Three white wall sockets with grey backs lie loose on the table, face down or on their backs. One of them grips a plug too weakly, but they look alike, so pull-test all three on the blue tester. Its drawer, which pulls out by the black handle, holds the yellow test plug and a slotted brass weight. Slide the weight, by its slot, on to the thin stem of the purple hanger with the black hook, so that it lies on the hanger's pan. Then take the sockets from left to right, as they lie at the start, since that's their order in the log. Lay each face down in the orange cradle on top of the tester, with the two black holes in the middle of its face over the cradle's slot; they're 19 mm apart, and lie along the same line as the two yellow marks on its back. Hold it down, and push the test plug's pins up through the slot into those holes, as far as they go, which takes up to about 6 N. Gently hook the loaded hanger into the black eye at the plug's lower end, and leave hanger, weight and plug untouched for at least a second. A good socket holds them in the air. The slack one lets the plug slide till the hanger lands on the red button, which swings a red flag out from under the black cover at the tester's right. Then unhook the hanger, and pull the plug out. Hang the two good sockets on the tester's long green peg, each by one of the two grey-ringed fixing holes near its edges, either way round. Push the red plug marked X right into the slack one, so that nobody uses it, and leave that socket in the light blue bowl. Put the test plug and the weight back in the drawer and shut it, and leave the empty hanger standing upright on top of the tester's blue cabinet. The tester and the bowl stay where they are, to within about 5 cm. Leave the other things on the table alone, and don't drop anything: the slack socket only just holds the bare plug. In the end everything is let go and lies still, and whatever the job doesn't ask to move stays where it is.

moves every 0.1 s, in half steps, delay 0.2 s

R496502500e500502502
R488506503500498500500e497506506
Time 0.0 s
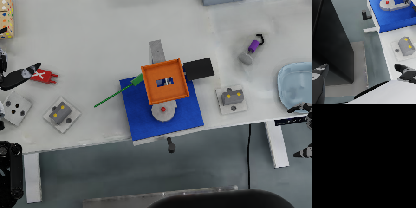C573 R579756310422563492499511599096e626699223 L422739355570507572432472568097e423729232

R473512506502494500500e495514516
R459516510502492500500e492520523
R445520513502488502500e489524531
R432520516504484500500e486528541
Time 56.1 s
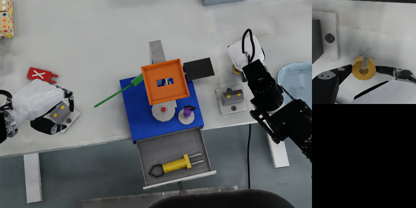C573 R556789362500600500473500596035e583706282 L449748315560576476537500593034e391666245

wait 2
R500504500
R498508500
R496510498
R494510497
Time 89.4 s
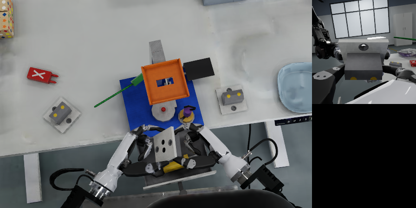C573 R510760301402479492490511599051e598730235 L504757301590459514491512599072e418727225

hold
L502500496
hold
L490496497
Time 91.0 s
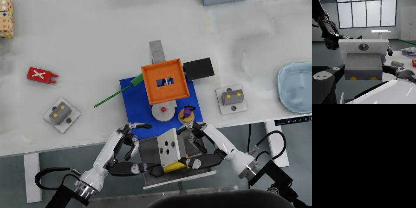C573 R513754299402491484483503599051e605726235 L496754301590459514490512599083e414724221

R512474499513492487490 Le509506485
R510474499515492489490
R510472499515490487490
R510470501515490485490
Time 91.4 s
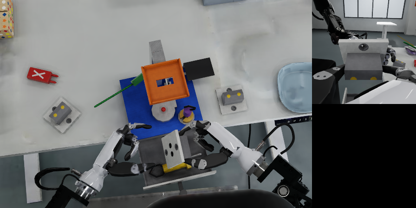C573 R515750298402501478478496597051e610722236 L496754301590459514491512599083e415725220

R508476503513492489490
R506476503513492491490
R504472500515490487490
R506468501519490488490
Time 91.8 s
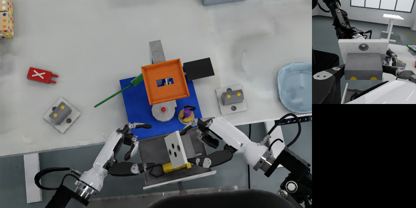C573 R517745298404510473472490595051e613718238 L496754301590459514490512599083e415725220

R504476502515492491490 Le509504489
R504476502513492491490 Le509504487
R504470502515490487490
R504466502519490488490
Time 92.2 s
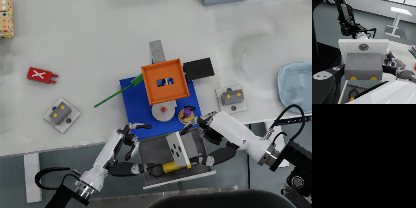C573 R517740298408521468464482592051e617714241 L496754301590459514490512599083e415725219

R502478502513494491490
R502478502513492491490
R502472504517490487490
R501466506521490488490
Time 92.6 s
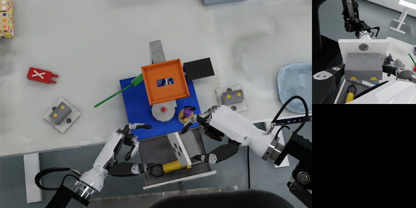C573 R518735298412531465457477587051e619710244 L496754301590459514490512599083e416725219

R502478504513494493490
R500478504513492491490
R498474504517490487490 Le509504489
R497466506521488488490 Le509504489
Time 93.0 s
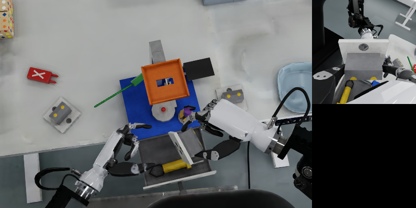C573 R518731298417541463450471582051e620706247 L496754301590459514490512599083e416725218

R497468506521488488490
R497466508523488488490
R497468508521490488490
R495468508521488488490
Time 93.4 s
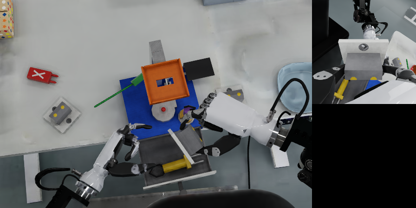C573 R518726299423552463442466574051e621703251 L496754300590459514491512599083e417726217

R495468510523488486490
R495470510521490490490
R493470509521490490490
R491470509523488486490
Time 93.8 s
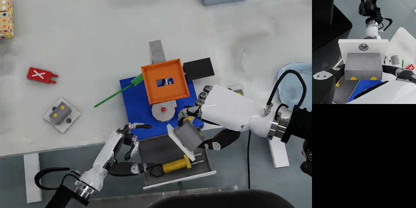C573 R517720300431564465433462563051e621699255 L496754301590459514490512599083e417726217

R491472509521488490490
R493472509521488490490 Le509504491
R493472511523488486490 Le509504491
R491474509519490490490
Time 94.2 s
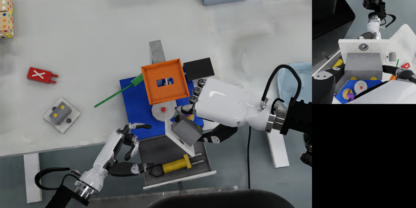C573 R516715302441575471424460551051e619695261 L496754301591460513491512599083e417726217

R491474511521488490490
R491474513525486486490
R491476511519490490490
R489478513521490490490
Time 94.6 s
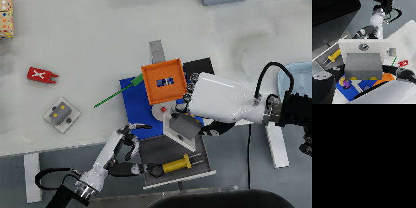C573 R515712304449583477417460539051e618692265 L496754301590459514491512599083e418726216

R488478517525486486490
R489478511519490492490
R489482515521490492490
R488486519525486486490
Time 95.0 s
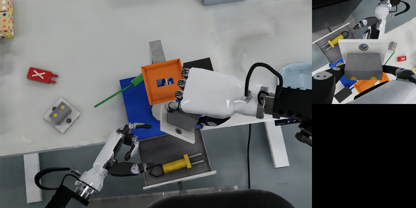C573 R513707307459590487411463526051e614688271 L496754301590459514490512599083e418726216

R489484513519490492490
R487486515519490492490 Le509504491
R488492523525486486490e482464525 Le509504491
R488488517519490492490e486464519
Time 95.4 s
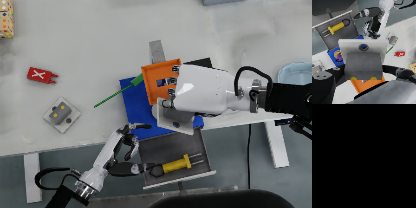C573 R511707310467595497406468514051e611684275 L496754301591460513491512599083e418727216

R488486521519492492490
R490494525523488488490
R488492519521490492490
R488496519519490492490
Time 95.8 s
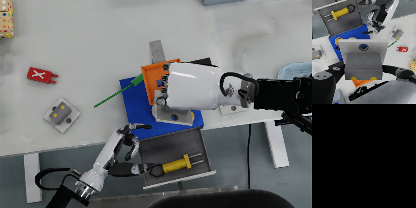C573 R510706314474596507403474503051e609679278 L496754301590459514491512599083e419727215

R488504523521488488490e483458515
R486500523519490490490e485450513
R490490527521492494490
R492500525517492493490
